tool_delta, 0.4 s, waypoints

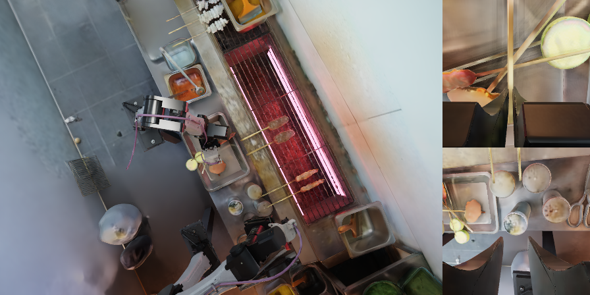R 128 1020 -209, 39 87 32, 37 17 -91, 27. L -54 1318 80, 11 90 -42, -95 -2 -30, 4. Camera 1364, 0 100 5, 100 0 0

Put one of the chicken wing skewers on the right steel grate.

R457519464537506515499 L536502428500500500496
